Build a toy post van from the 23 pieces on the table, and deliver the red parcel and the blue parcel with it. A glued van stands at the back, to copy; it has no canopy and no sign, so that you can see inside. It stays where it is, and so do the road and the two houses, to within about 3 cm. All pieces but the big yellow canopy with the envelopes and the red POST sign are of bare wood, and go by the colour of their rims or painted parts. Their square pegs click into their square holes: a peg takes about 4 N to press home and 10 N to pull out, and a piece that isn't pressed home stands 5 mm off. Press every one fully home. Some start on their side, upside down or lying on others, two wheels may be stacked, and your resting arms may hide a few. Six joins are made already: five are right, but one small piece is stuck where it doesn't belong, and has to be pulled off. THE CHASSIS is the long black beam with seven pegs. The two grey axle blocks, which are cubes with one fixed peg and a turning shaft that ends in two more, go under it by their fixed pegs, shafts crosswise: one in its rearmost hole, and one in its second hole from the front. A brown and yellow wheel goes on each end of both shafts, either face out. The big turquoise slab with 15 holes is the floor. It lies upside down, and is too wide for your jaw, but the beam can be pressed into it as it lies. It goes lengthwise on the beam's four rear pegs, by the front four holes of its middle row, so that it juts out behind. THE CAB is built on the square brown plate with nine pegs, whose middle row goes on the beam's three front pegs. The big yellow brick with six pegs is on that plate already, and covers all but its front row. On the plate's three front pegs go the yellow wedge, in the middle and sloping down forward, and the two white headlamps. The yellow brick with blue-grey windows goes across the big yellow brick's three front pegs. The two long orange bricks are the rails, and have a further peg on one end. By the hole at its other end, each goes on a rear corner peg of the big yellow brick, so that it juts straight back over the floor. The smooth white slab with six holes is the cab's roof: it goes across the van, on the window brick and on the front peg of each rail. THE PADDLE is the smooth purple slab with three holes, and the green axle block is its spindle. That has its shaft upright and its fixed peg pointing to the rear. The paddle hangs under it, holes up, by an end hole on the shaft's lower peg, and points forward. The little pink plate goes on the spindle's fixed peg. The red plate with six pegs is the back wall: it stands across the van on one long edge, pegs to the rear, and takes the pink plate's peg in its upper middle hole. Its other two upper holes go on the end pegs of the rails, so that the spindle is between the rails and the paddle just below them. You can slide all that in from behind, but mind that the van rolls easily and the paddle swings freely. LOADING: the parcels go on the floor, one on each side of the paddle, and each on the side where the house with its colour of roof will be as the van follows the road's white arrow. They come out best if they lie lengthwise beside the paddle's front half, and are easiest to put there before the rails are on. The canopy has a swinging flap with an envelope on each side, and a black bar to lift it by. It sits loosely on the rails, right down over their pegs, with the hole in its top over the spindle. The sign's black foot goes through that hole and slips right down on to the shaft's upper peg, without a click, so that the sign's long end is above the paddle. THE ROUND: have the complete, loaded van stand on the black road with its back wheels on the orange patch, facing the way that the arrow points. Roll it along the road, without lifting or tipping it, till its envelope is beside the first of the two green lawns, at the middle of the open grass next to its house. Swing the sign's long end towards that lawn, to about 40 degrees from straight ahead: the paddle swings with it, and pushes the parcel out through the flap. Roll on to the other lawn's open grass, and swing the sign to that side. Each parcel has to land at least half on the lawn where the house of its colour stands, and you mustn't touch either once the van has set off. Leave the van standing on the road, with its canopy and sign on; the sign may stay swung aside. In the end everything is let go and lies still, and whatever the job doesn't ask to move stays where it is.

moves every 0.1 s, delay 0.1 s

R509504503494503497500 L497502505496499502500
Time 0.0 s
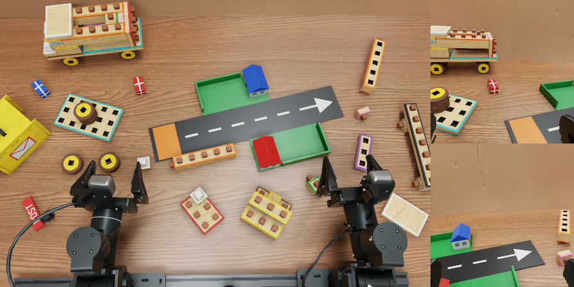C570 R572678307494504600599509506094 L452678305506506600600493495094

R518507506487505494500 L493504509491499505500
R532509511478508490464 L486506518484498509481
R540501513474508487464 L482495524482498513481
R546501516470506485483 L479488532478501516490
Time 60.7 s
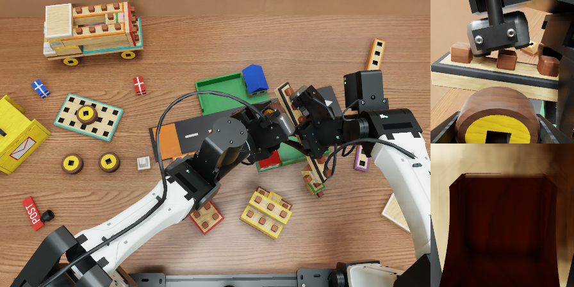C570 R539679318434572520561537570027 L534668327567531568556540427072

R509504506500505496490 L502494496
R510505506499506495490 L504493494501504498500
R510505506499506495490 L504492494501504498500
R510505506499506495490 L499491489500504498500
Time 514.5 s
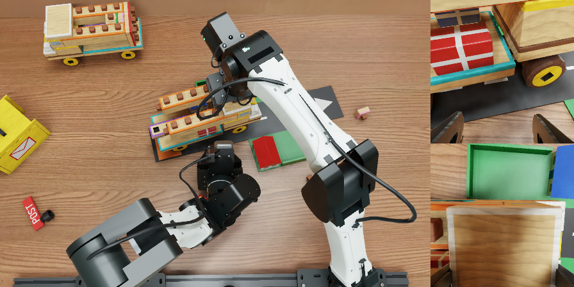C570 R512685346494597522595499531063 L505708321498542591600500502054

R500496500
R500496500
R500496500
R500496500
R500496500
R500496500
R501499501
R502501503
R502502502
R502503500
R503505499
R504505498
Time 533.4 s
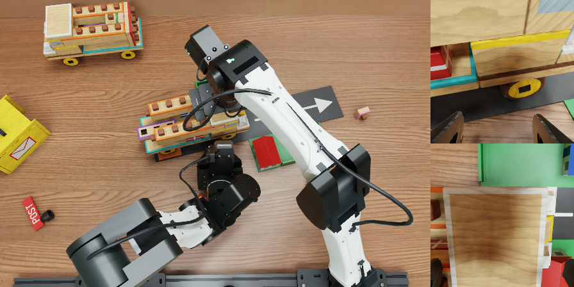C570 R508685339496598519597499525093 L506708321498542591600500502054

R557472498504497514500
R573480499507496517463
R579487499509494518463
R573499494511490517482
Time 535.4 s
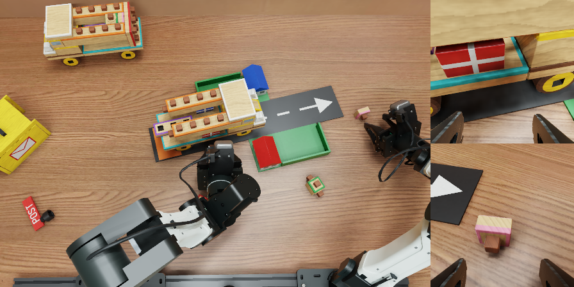C570 R607715343464554577590499543057 L506708321498542591600500502054

R493498501501497501500
R493499501501497501500
R493498501501497501500
R494499501
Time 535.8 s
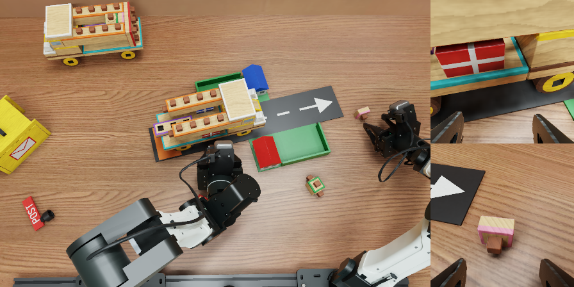C570 R606715343463553576590499544057 L506708321498542591600500502054

R496499500
R498500500
hold
hold
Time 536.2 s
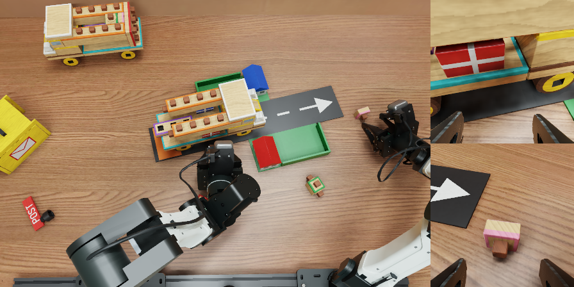C570 R605715343462552576589499545057 L506708321498542591600500502054

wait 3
R498501504501505500500
R496504506501508500500
R493508505499512502500
R494512503496515504500
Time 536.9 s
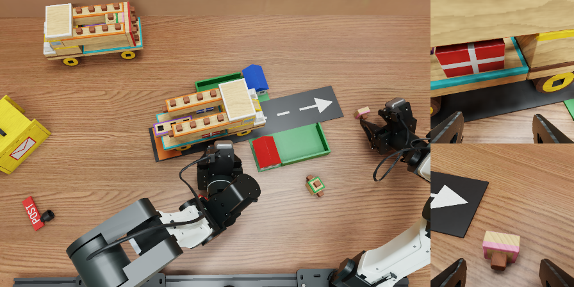C570 R603714346465549580590494543057 L506708321498542591600500502054

R496513505495513504500
R498514506495510504500
R500513505495508503500
R500510505496506502500
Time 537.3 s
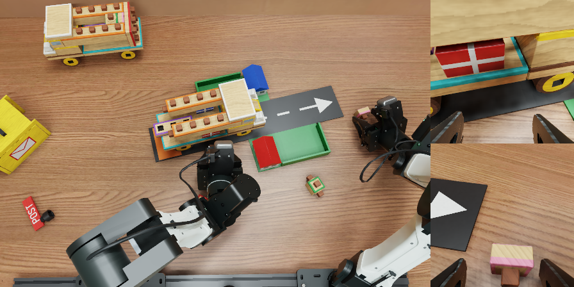C570 R600717348469550581593498537057 L506708321498542591600500502054

R502506506498505501500
R503504507500504500500
R504503509500504500500
R504502511500504499500
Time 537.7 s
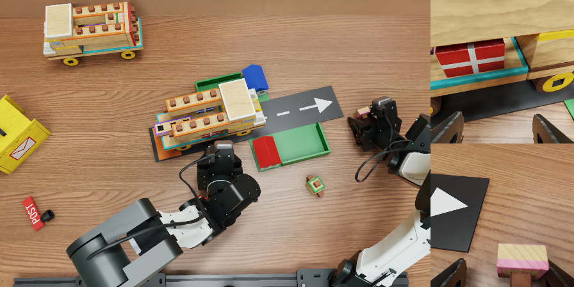C570 R599720349468552580593501536057 L506708321498542591600500502054

R505499510501504499500
R508497509501504499500
R508496507501504499500
R508496506501504499500
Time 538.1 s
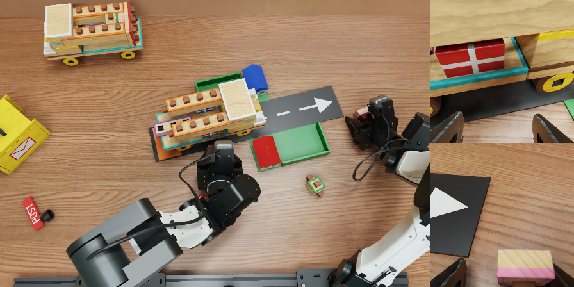C570 R598721350468552580593501536057 L506708321498542591600500502054

R508496505501504499500
R508496505501504499500
R507496505501503499500
R505497504
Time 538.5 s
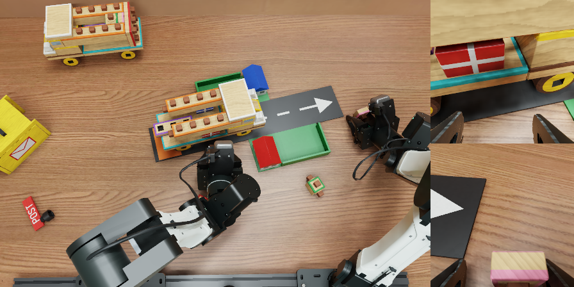C570 R599721351470552580594501534057 L506708321498542591600500502054

R503498502
hold
hold
R503499499
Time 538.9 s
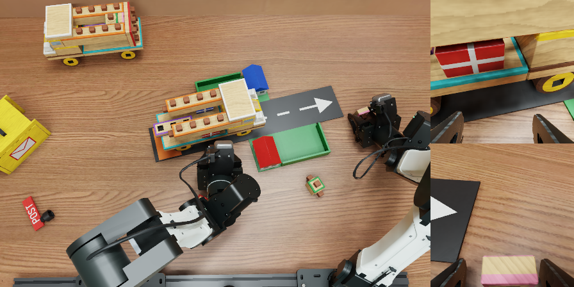C570 R600720352472552581594500533057 L506708321498542591600500502054

R506498498501500499500
R506498498
R505498498
R504498499
R502498499501499499460
R501498499501499499460
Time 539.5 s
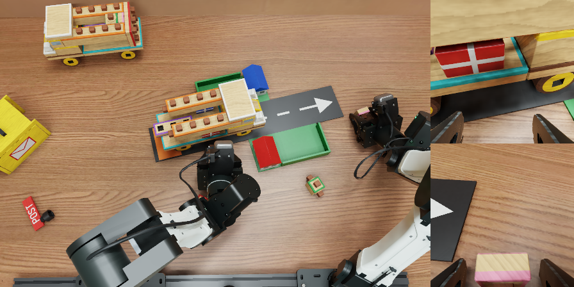C570 R601720352472551581595500532037 L506708321498542591600500502054

R501499498500499499464
R501499498500499499471
R501499499500499500471
R500499499500499500471
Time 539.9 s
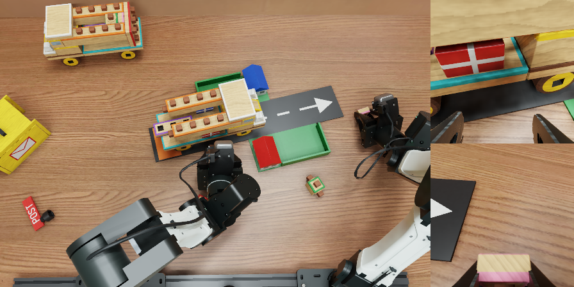C570 R601720351473552581595499532030 L506708321498542591600500502054

R500498500
R499498500
R499498500
R499498500
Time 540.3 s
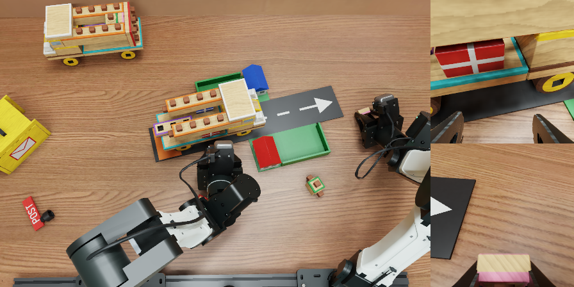C570 R601720351472552581594499533030 L506708321498542591600500502054

hold
R500498500
R500498500
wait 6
R500491500 L496484498
R500485500 L492469497
R495478493498497494490 L487448496499501499500
R491476487495494488490 L484437496498502499500
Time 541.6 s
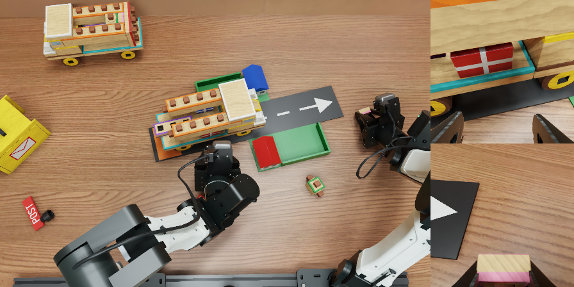C570 R600717349471554579594502534031 L502703319496545589600505502054

R483479477491488477490 L484440499493504501500
R478485469487482467490 L488445500489506503500
R475491464485474458490 L487452499484510504500
R478493464486470453490 L486456497480512503500
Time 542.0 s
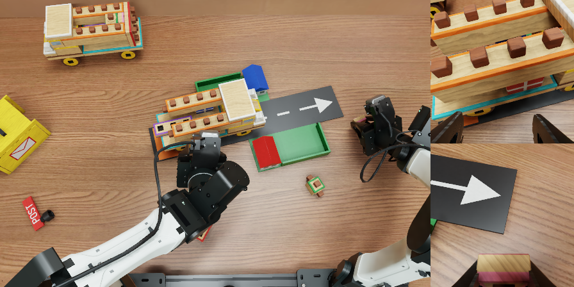C570 R591711337471573561586492550031 L493687316492558581599515499054

R483494465487465450490 L482459494474516499500
R485494465487463450490 L481463492470518496500
R487495465487461450490 L479479489470520490500
R489494466487460450490 L479493487472522486500
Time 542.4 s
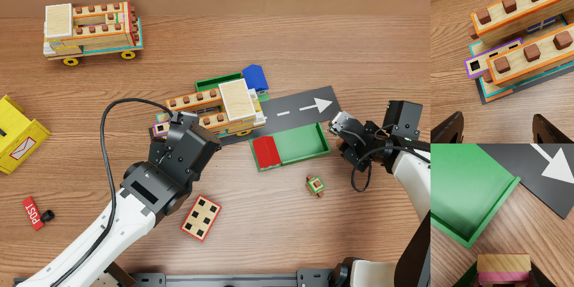C570 R580709322487592538550473582031 L480678314495582557598516486054

R490493467487459450490 L485511486480520487500
R491492468488459451490 L493518489490517488500
R492491470489459452490 L503513492496513491500
R493490471490459452490 L504509492497509495500
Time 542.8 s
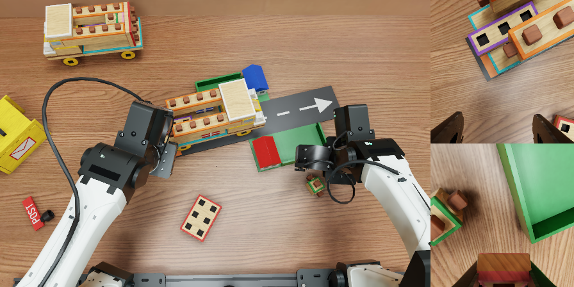C570 R570707308514596523493478597031 L472683311508591541596503474054

R495497477493465458490 L507501496499506496500
R496503483496472465490 L504500497500504497500
R502512489497484475490 L503500498500502497500
R506519491497492482490 L502500498
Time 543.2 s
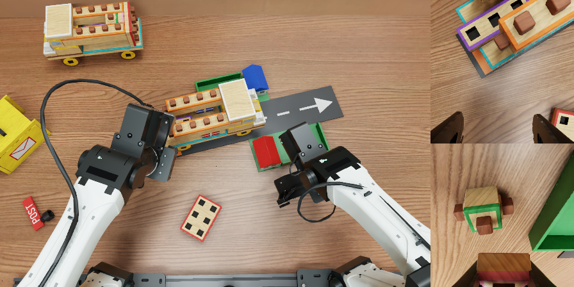C570 R564705302536589527454491589031 L473684311512591540595501469054

R509517494497497488490 L501500499
R508512495498498491490
R507508497499499493490
R506509497499499493490
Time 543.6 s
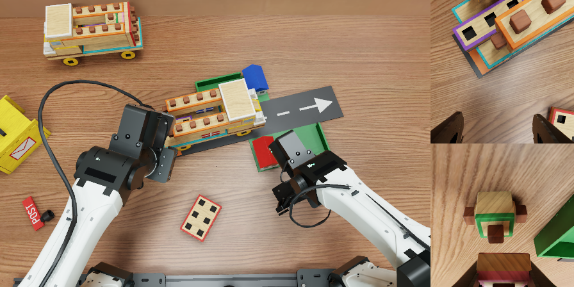C570 R565707301540588527452495588031 L474684310514591540595499469054

R506509497498499494490
R506509496498499494490
R505507497499499495490
R503503499500500497490
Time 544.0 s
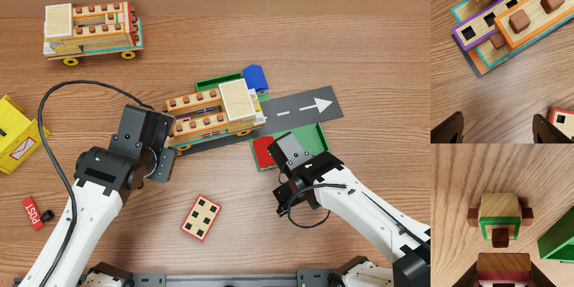C570 R566709300543586526451498587031 L474684310514591540595499469054

R502501500
hold
hold
hold
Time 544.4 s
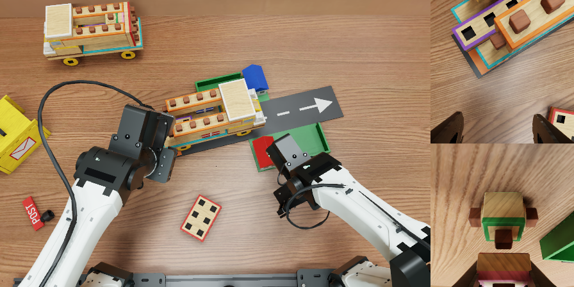C570 R567709301545586526451499587031 L474684310514591540595499469054

hold
R500503500
R501506501
R501506501
R501505500500500501490
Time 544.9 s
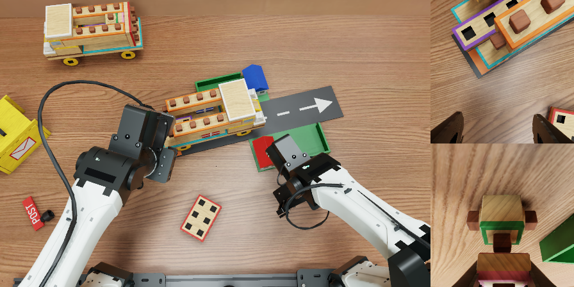C570 R567711301544586526452498587031 L474684310514591540595499469054

R500503500
hold
hold
hold
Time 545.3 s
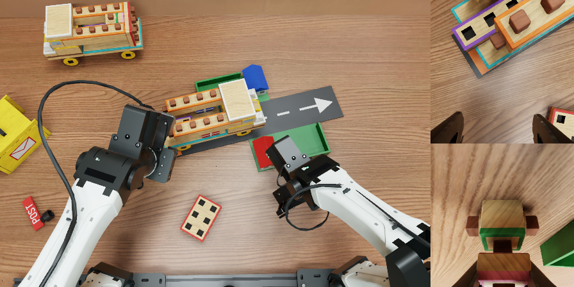C570 R567711301544586527452498587031 L474684310514591540595499469054

R501501499498500501490
R502502497497500500490
R502502497
R501501497
R501501498
R501501498
R501501498
R501501498
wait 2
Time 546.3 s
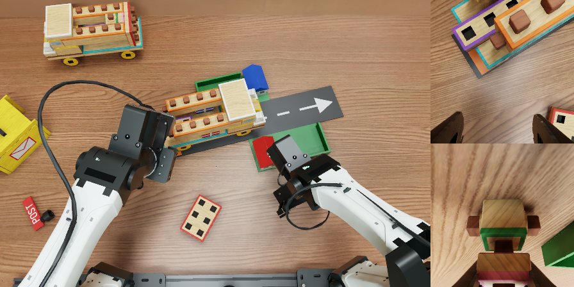C570 R567712301544586526452498588031 L474684310514591540595499469054

hold
hold
hold
hold
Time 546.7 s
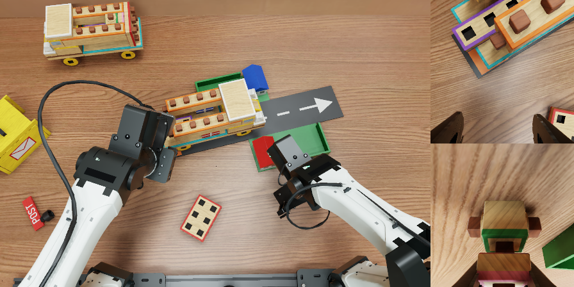C570 R567712300544586525452499588031 L474684310514591540595499469054

R499500500
R499501500
R499501500
R499502500
R499502500
R499503499500500501490
R499504499
R500504498
